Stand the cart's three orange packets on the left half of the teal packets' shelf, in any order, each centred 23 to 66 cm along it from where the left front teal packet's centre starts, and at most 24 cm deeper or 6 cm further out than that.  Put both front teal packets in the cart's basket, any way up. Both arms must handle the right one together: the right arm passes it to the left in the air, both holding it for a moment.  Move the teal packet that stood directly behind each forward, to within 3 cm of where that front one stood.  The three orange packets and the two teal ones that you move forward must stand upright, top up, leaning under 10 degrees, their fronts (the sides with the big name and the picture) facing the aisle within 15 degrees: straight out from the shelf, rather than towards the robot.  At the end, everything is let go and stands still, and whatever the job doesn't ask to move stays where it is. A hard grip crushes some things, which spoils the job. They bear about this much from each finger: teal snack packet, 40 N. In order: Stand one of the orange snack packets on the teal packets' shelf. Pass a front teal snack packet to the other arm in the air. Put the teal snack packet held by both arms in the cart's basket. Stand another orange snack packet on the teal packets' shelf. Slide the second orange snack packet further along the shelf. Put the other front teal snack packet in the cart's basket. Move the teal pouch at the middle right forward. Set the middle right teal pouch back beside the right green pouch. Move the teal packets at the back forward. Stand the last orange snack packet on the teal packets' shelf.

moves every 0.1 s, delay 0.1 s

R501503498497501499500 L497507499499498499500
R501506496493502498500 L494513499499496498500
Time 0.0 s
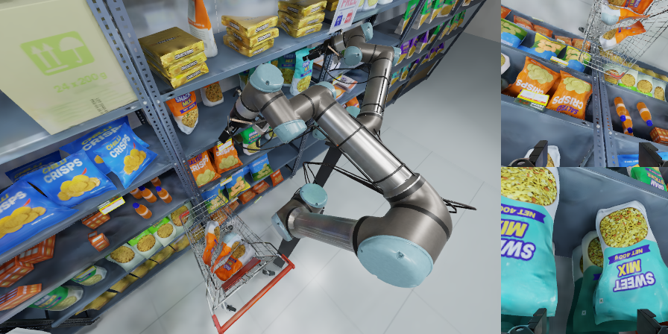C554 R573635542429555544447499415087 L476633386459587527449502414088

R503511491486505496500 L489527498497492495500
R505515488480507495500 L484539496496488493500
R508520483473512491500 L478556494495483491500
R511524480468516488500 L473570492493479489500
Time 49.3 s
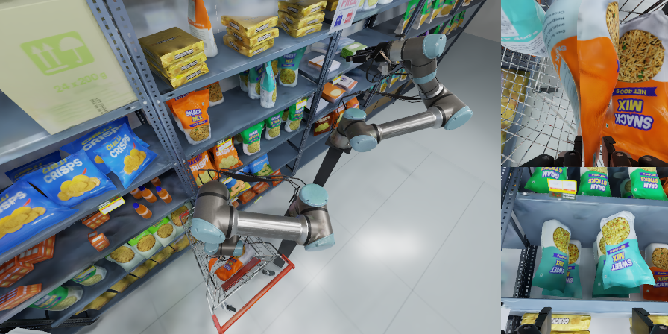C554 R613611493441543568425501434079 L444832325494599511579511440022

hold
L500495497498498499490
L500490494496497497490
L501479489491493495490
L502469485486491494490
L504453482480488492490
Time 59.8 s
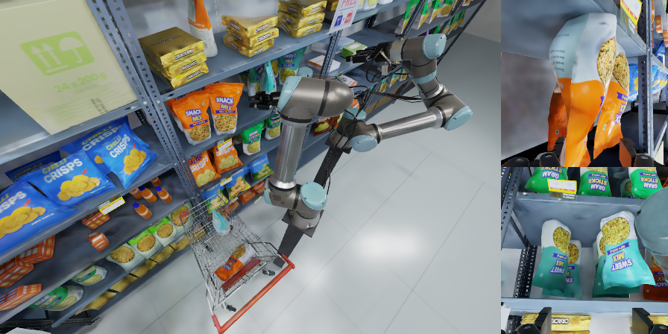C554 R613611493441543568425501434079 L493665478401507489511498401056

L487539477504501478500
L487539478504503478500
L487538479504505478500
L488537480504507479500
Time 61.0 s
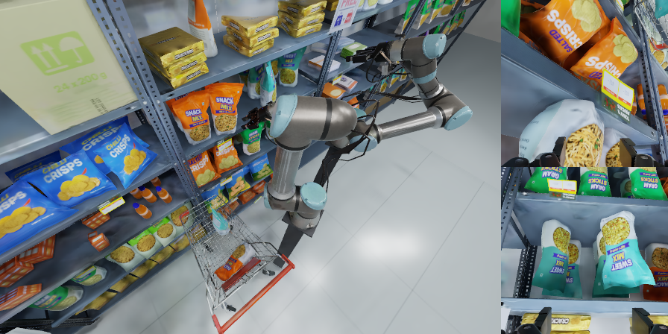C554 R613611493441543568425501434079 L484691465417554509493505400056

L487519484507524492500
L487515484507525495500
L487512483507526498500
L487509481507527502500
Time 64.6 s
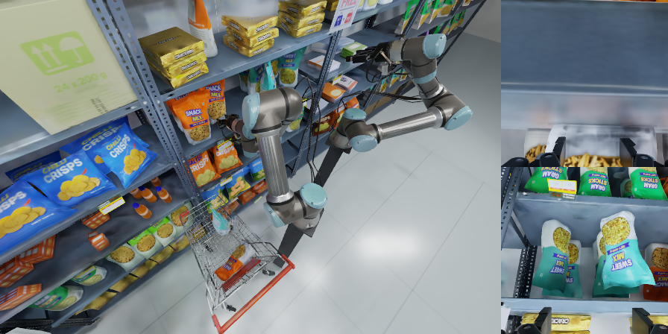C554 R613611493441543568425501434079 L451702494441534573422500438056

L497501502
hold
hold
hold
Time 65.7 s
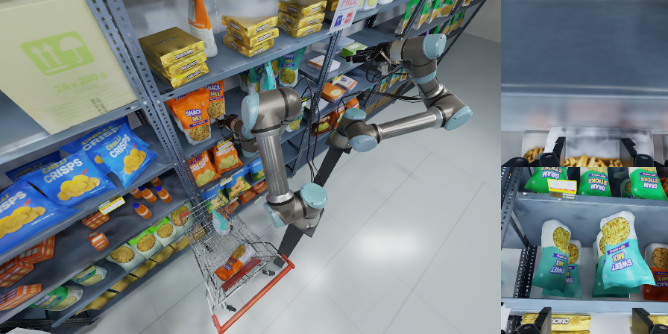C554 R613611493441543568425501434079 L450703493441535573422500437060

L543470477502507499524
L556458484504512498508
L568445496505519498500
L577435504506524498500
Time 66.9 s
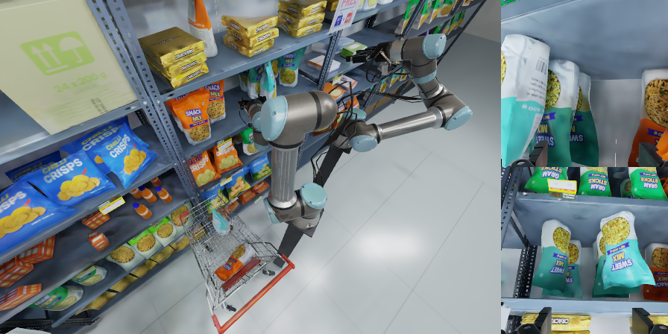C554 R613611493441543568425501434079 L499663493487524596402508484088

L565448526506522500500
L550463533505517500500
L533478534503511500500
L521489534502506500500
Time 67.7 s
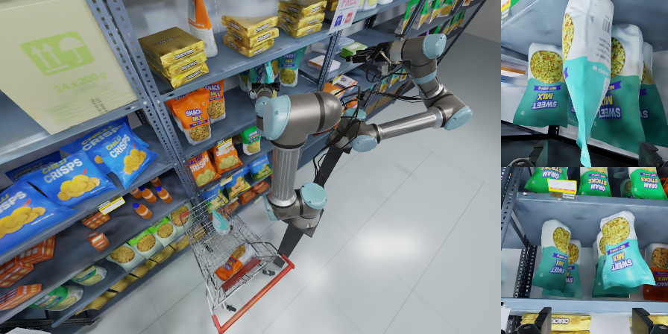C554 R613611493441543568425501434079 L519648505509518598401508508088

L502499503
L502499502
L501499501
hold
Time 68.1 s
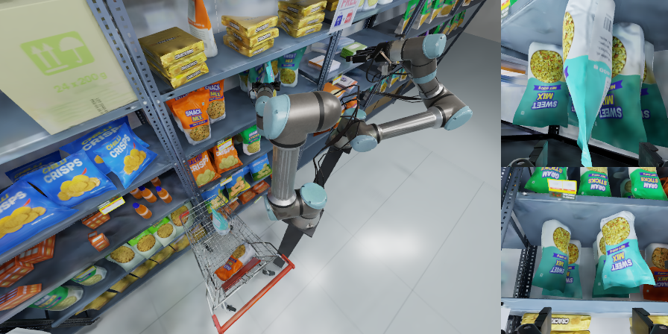C554 R613611493441543568425501434079 L519648506509518598401508508088

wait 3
L502501508500502500500
L503503516500503500500
L505506533500504501500
L507509546500505501500
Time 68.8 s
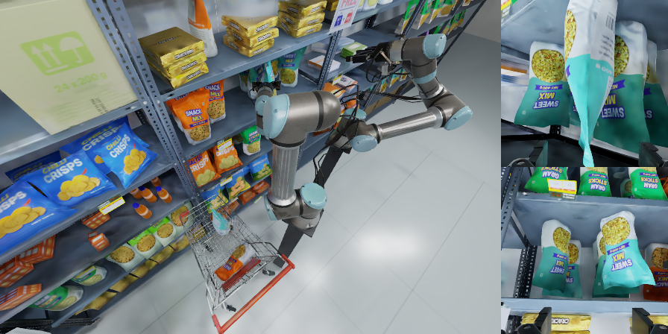C554 R613611493441543568425501434079 L520648508511518598401508509088

L507510553500504501500
L509510556500503500500
L507509549
L506508542
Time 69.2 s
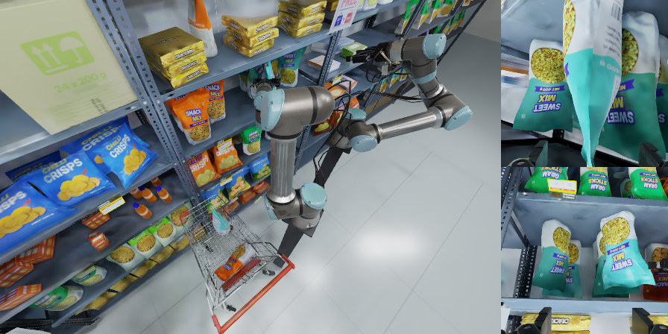C554 R613611493441543568425501434079 L521650520514518597401508513088

L504506529
L503504519
L502503510
L501502505
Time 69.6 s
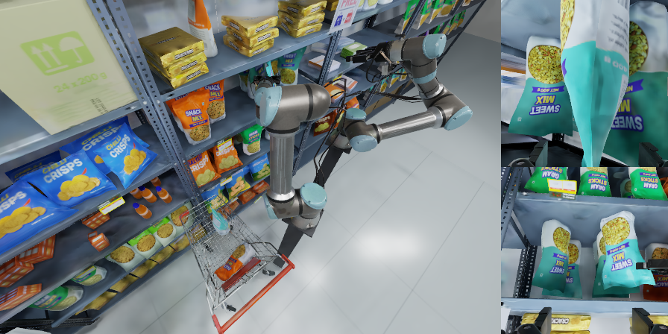C554 R613611493441543568425501434079 L523652528514518597401508513088

L500501502
hold
hold
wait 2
L500500500500500500460
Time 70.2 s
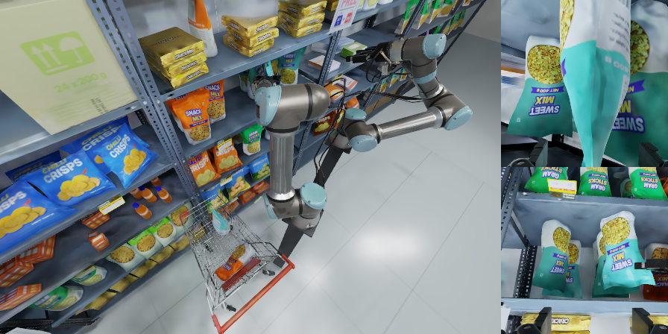C554 R613611493441543568425501434079 L523652529514518597401508513088

L500500500500500500460
L500500501500500500460
hold
L500500501500500500460
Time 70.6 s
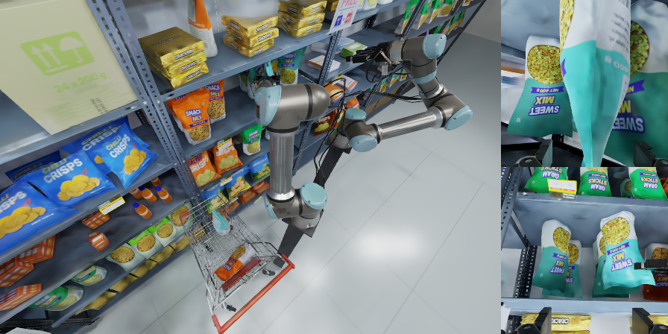C554 R613611493441543568425501434079 L523652529514518597401508513072

L500500501500500500460
L501493499500500500460
L503486497500500500460
L512485485500500500460
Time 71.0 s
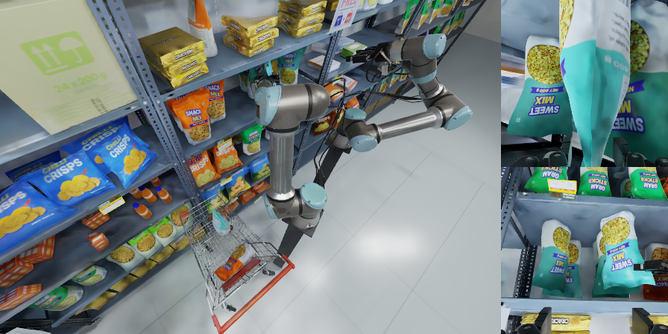C554 R613611493441543568425501434079 L523652529514518597401508513039

L521483473500500500467
L534485455500500500472
L545487441500500500473
L552490431501500500473
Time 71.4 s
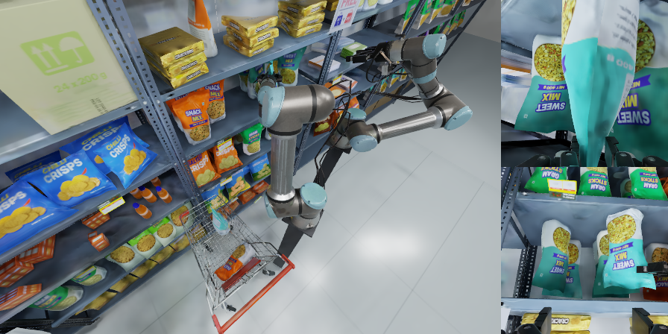C554 R613611493441543568425501434079 L527649524514518597401508513028

L556492425
L552494429
L547496435
L537496447
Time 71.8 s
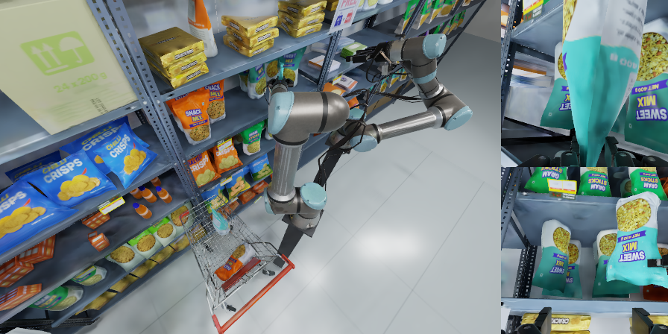C554 R613611493441543568425501434079 L540647507514518597401508513028

L529497458
L519498472
L512498482
L506498490
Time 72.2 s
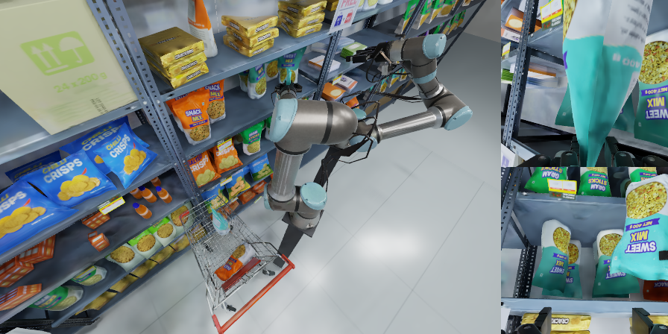C554 R613611493441543568425501434079 L548646497514518597401508513027

L503498494
L501498497
L500499498
hold
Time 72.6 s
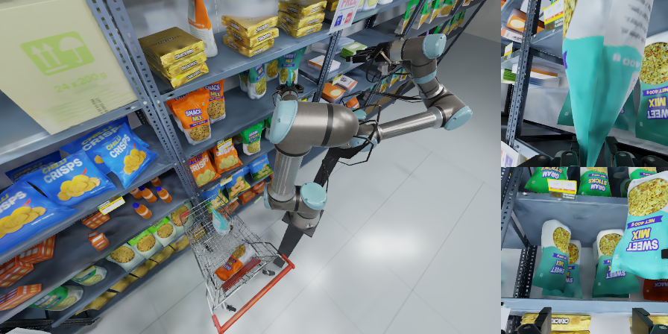C554 R613611493441543568425501434079 L549646495514518597401508513027

hold
hold
hold
hold
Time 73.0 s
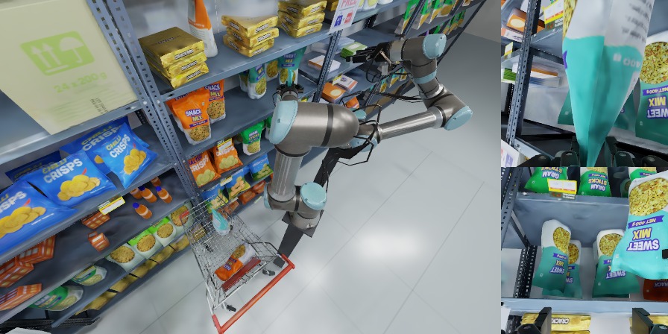C554 R613611493441543568425501434079 L549646495514517597401508513027

hold
R497503503500503501508 L499505494499502501490
R495505506500506501508 L497509488498503501490
R490509513500511503508 L494519475496505501490
R486513519501516504508 L491527463494506501490
R480519531502522507500 L485539447491507501490
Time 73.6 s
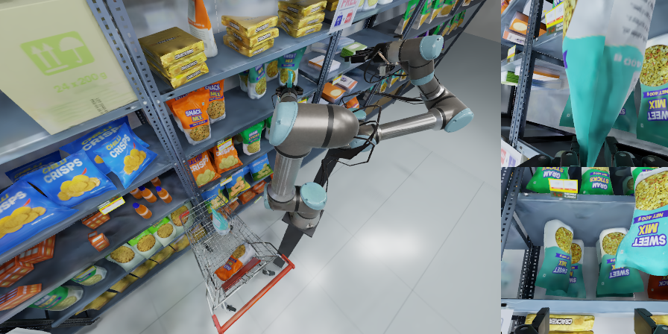C554 R612612494443542571422500437085 L548648492516519597401508515027

R475524541502526508500 L479549435490508501490
R470529554504528510500 L471558425488507500490
R466533564505528511500 L464565419486505500490
R464534576508524512500 L456569418485502500490
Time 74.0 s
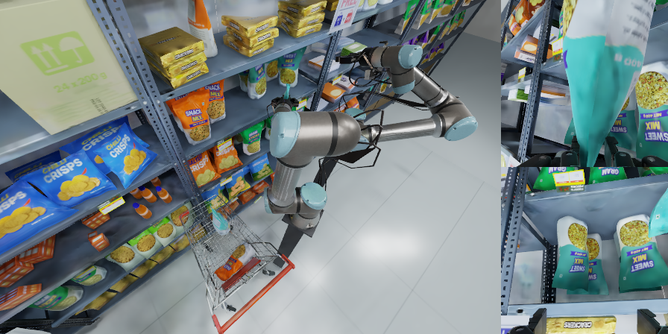C554 R606617503456538581411495454087 L543659478522526594402508520027

R464535585510521512500 L450572419485498500490
R466535594513515510500 L444573422484494500490
R468535601515510508500 L439573425484491501490
R473534603517504506500 L434573427484488501490
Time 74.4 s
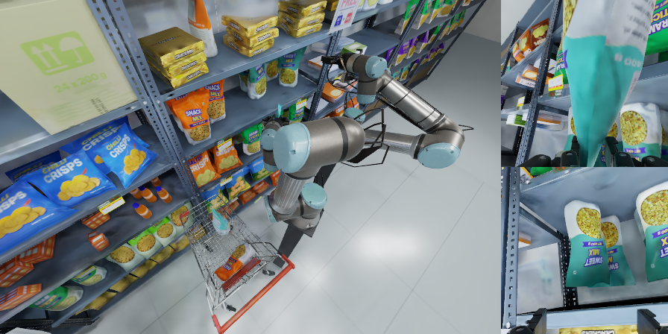C554 R596626521468528591405488471087 L531675459521538590402510518027

R477533603518500503500 L431572429484487502490
R484530596517495501500 L428570429485485502490
R489528590516492499500 L426569429485484502490
R496525580515488497500 L426568429485483502490
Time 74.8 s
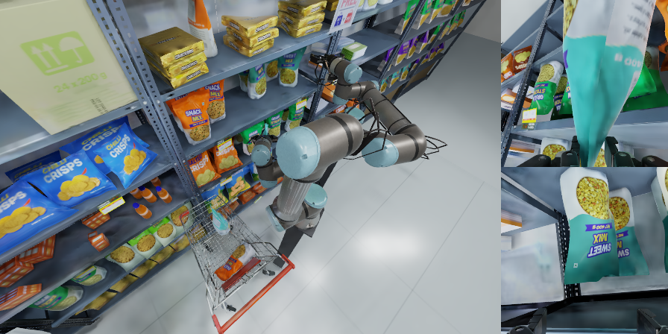C554 R589634546469514594405488470087 L515692442511550586401510507027

R501522572514486496500 L425567428485482501490
R507521562512484495500 L425566427485482501490
R512521554511482494500 L425565426485482501490
R519526543510480494500 L425563425486482501490
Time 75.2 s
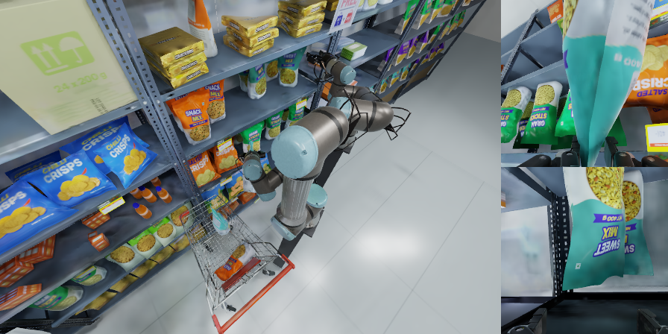C554 R589639565459504591409495459087 L496708425497560580401508491027

R525531535509479494500 L424562425486482501490
R524539528506478496500 L423561424487483501490
R521546523503478497500 L423561424488484501490
R507539523501482499500 L422561425489485501490
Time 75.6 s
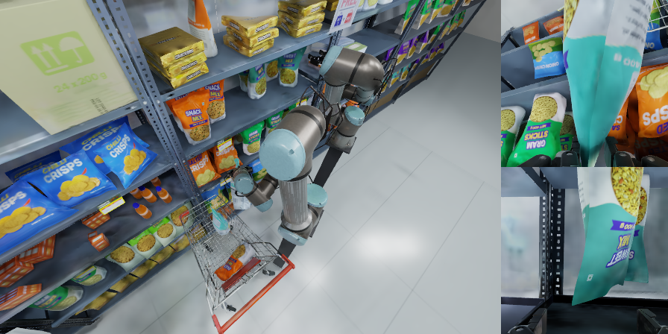C554 R593645575444500583417502444087 L478723408485568571403505475027

R493530525500487499500 L422561425489485501490
R485518522500492500500 L422562426490486501490
R481510520500496500500 L422564427490487501490
R485504514 L425568429491488500490
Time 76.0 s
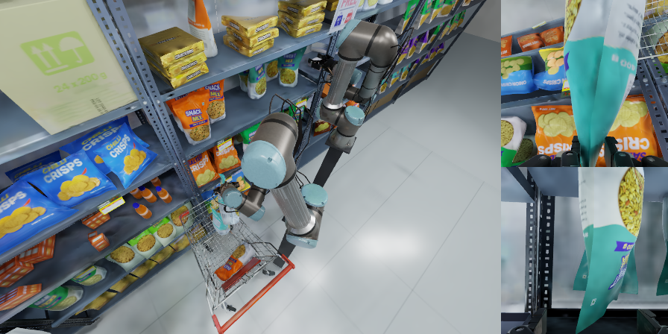C554 R593653580434500575425503434087 L459737390476574563407502463027

R490502509 L427571430492490499490
R495500505 L433579434494491496490
R497500502 L438585437495492493490
L446594443498492490490
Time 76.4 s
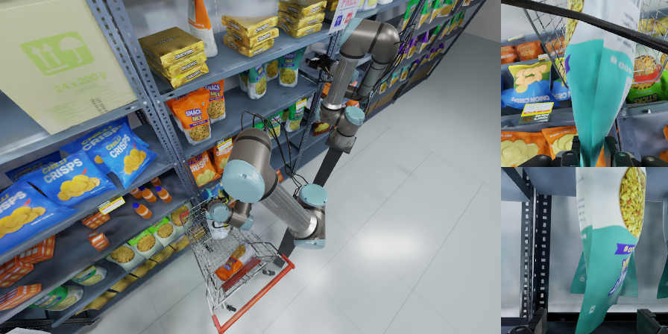C554 R591654583433500575425503433087 L441754374471578555411499455026

L452600448500493488490
L459606456501493487490
L464610463502494487490
L470610478502496489490
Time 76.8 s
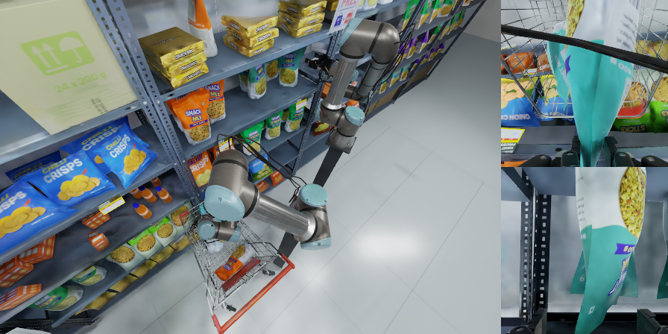C554 R590654583433500575425503433087 L429777361475581553414507449026

L474609490502497492490
L480599501502498494490
L484588508501499497490
L489570509
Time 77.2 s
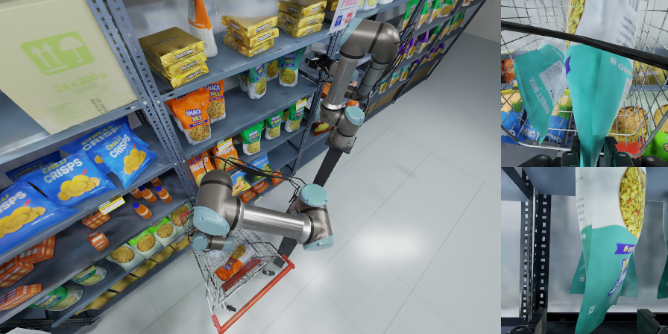C554 R590654583433500575425503433087 L422802357479582553417514447026

L492554510
L496536507
L498522505
L499512503
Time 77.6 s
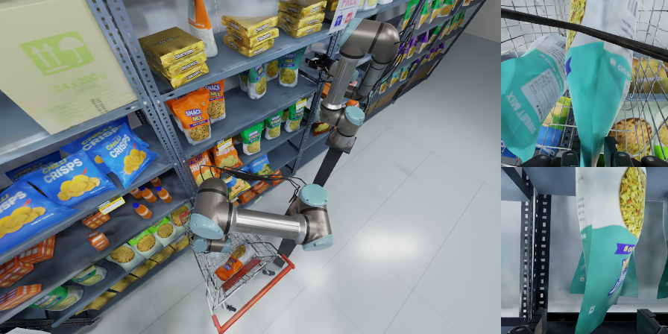C554 R590654583433500575425503433087 L419816359480582554417515446026

L500507502
L500504501
L500502501
hold
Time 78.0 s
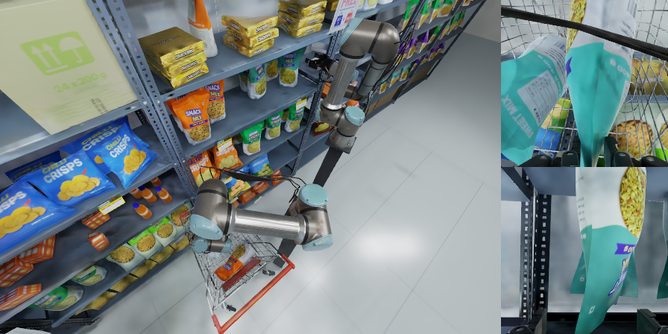C554 R590654583433500575425503433087 L419818360480582554417515446026

hold
hold
hold
hold
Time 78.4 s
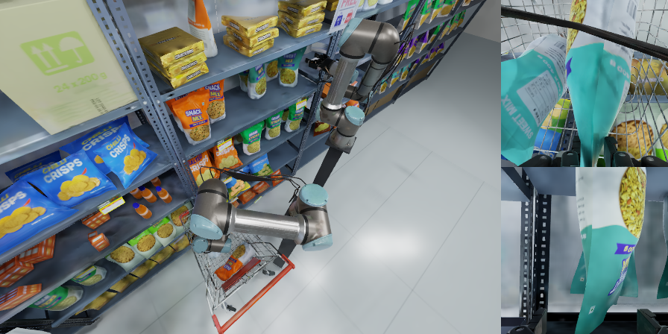C554 R590654583433500575425503433087 L419818360480582554417515446026

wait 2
R497501503501500501500 L503502498500497500490
R493501506502500502500 L506503496500494501490
R487503512504499504500 L502512499500491503490
R481504517507499506500 L498521503500488505490
R470503526507499506500 L492528509500490506490
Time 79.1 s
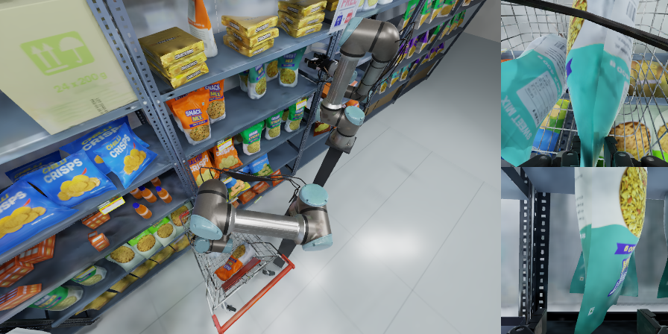C554 R589654584433498574426503433087 L420819359477582553419514443026

R460501534506499506500 L487532514501493506490
R456499536504499504500 L486531515501496504490
R455497536502499503500 L487528515501498503490
R462497530 L491520511
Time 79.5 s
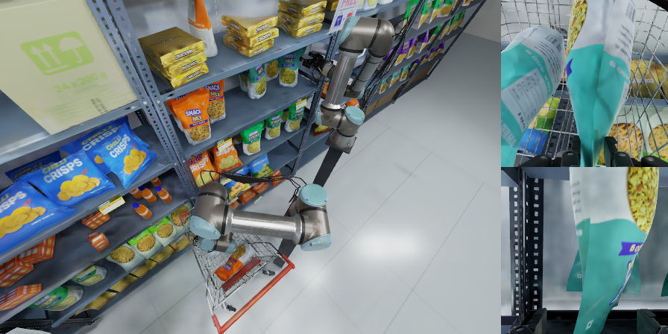C554 R581654591433491574426503433087 L417826362470581551422511438026

R468497525 L494513507
R478498517 L497507504
R486499511 L498504502
R492500507 L500503500
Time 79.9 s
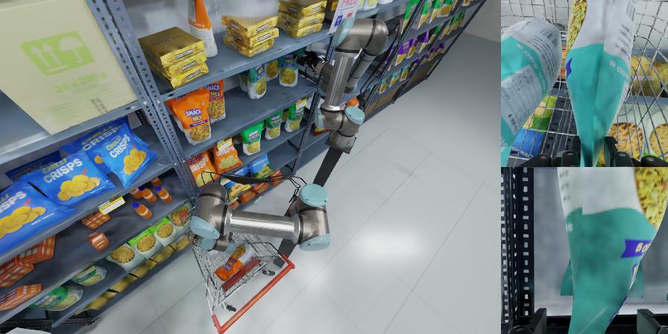C554 R573654597433490573426502432087 L415830364469580552423510437026

R496500504 L502503499
R499500502 L503503498
L503502498
L503502498
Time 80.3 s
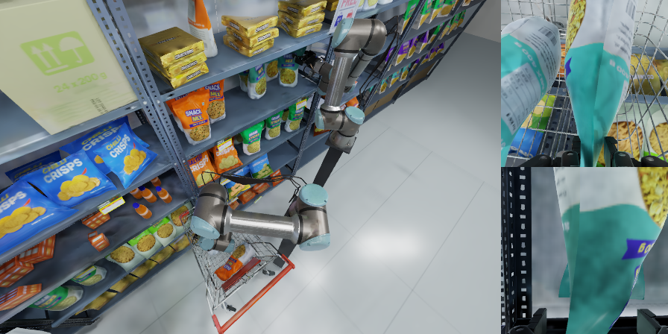C554 R571653599433490573426502432087 L415830365468580552423510438026

R502500499 L503502498
R502500499 L503502498
L503502498
L503502498
L503502498
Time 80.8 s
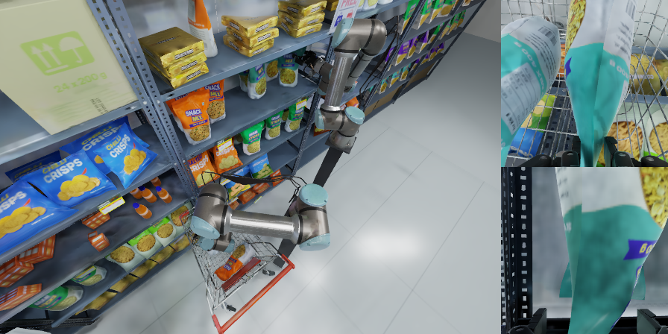C554 R572654599433490573426502432087 L415830365468580552423510438026

L503502498
L503502498
L504502498
L504502498
R498500499500500500460 L504502498
R496501498500500500460 L504502498
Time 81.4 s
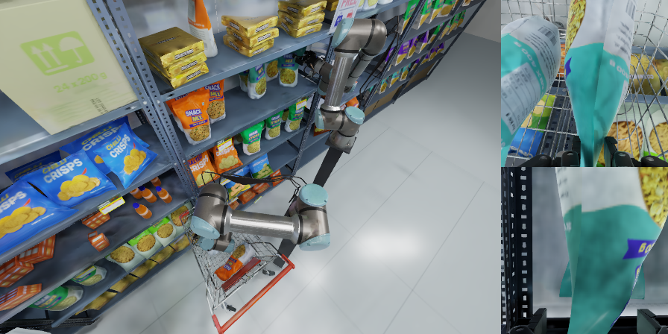C554 R572653599433490573426502432087 L415830365468580552423510438026

R495501496500501500460 L503502498
R495501496 L504502498
R494501495500500499460 L504502498
R494500495501500499460 L504502498
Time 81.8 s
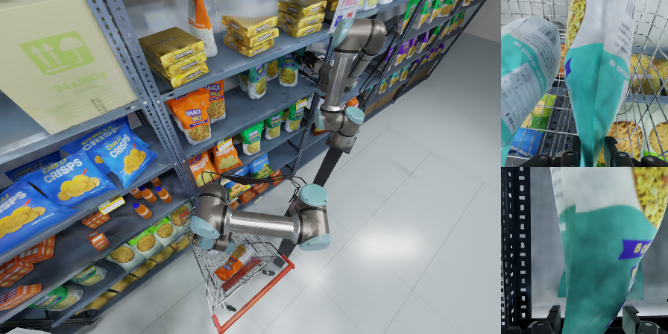C554 R571654598433490573426502433058 L415830365468580552423510438026

R495501495500500499460 L503502498
R495501495500500500460 L504502498
R496493496501500501460 L504502498
R498485497502500502460 L503502498
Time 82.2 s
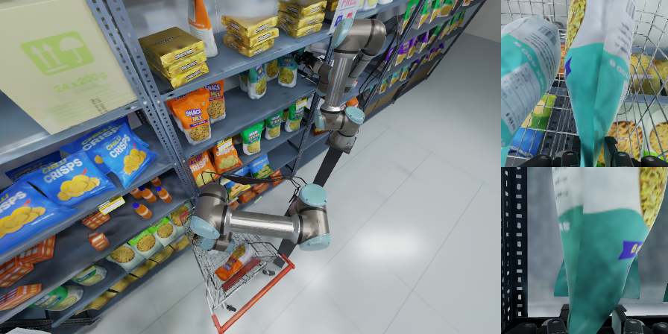C554 R569653597433490573426503433043 L415830365468580552423510438026

R502476491503498502460 L503502498
R505469485503497502460 L503502497
R495473481500487496464 L504502497
R483480477496478491468 L504502497
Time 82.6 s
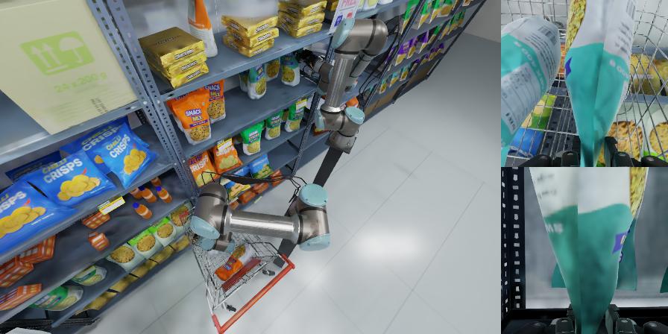C554 R569649595432488572427503432031 L415830365468580552423510438026

R477487467494466489470 L504502498
R474491457494458488470 L503502498
R483494444495452493470 L503502498
R493496435496449498490 L503502498
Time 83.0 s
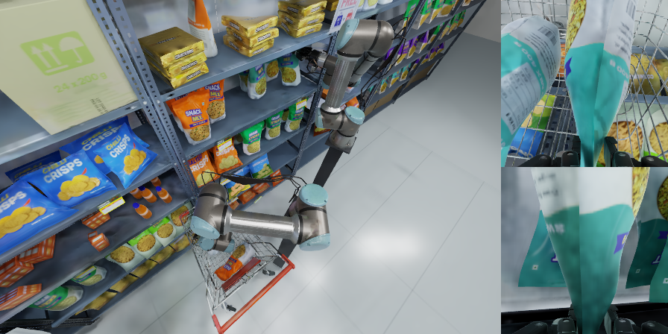C554 R564645588416497554446505416029 L415830365468580552423510438026

R507499432498450505490 L503502498
R519502433499453510490 L504502497
R527501442500460514490 L504502497
R531501451501467516490 L504502497
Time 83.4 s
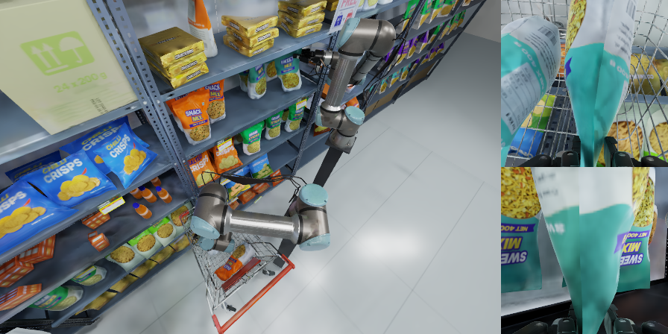C554 R564646572401498515485502401029 L415830365468580552423510438026

R529501463501475514490 L503502498
R526502473501482512490 L503502498
R518502483501488509490 L503502498
R512501490501493506490 L503502498
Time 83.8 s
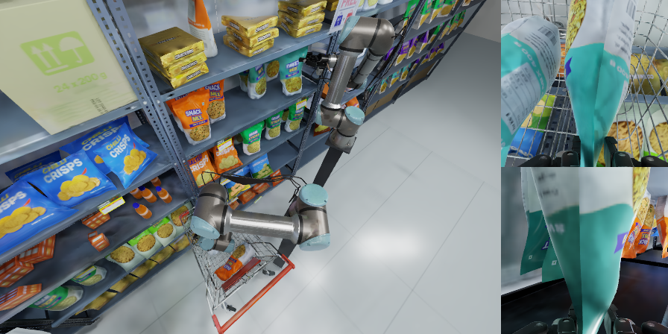C554 R570646562401486492508503400029 L415830365468580552423510438026

R507501495500497503490 L504502498
R504501498 L504502497
R502500499 L504502497
L503502497
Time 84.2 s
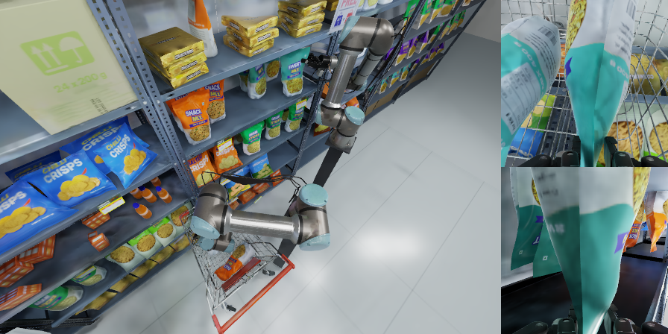C554 R572646560402483488512503401029 L415830365468580552423510438026

L503502498
L503502498
L503502498
L504502498
L504502498
L504502498
L503502497
L503502497
R498501501497499501490 L503502497
R496502502493499502490 L503502498
R493504503488499503490 L504502498
R490505505483499504490 L504502498
R492509504486499503490 L504502498
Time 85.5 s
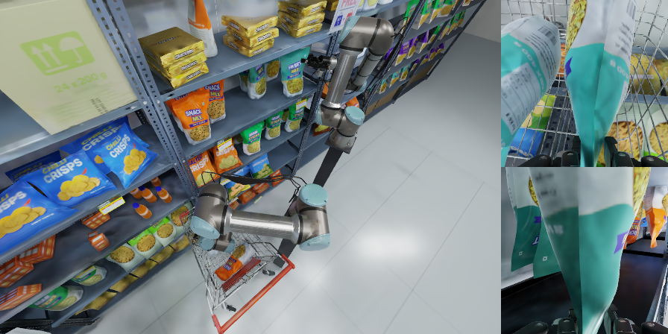C554 R572647560403481488512498401029 L415830365468580552423510438026

R494513503489499502490 L503502498
R496512501494500501490 L503502497
R498509500497500500490 L503502497
R499506500 L503502497
